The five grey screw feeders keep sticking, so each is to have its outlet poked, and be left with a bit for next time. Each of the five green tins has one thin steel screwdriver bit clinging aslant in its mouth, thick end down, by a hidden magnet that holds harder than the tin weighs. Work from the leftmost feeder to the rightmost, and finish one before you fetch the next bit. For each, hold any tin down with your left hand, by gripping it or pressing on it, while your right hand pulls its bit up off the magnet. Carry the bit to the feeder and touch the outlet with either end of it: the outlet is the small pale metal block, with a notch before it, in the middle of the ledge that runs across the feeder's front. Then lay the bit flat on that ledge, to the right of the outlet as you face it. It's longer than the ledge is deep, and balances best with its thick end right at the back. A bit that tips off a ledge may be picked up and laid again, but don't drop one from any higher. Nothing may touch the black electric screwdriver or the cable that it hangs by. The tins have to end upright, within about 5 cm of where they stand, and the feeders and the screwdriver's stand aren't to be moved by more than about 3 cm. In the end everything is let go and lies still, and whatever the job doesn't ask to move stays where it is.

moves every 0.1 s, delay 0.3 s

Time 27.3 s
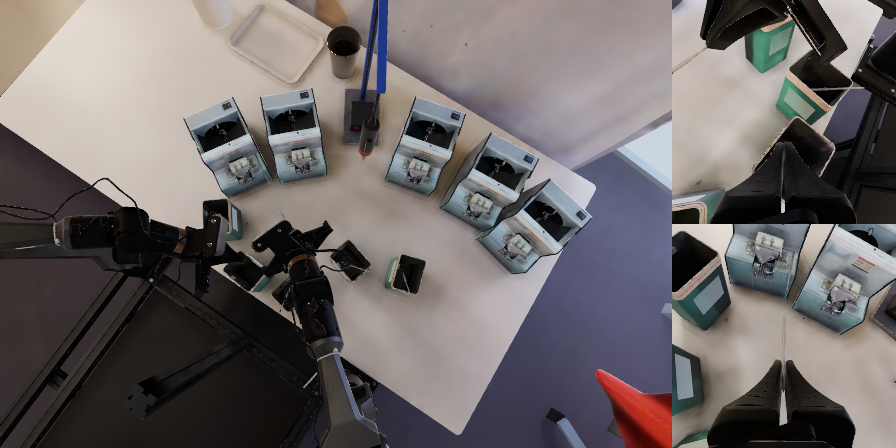C580 R477706285475576560581483556002 L450706266563575482493482402000

R510506526508512509500 L518475502501509492500
R510506525508511509500 L519477503500509492500
R511507525508511509500 L520476503500509492500
R509504519506509508500 L517477503501506492500
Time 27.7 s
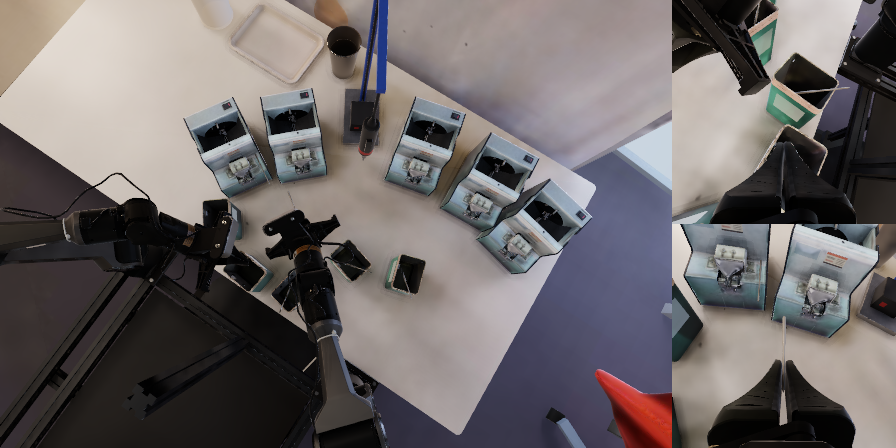C580 R479711293478570568590487542001 L453704265559576474481481404000

R507502516506507507499 L516478504500505492500
R506501514505506506500 L515480505500504491500
R506501513505505506500 L515480505501505491500
R506500512504505505500 L515480504501504491500
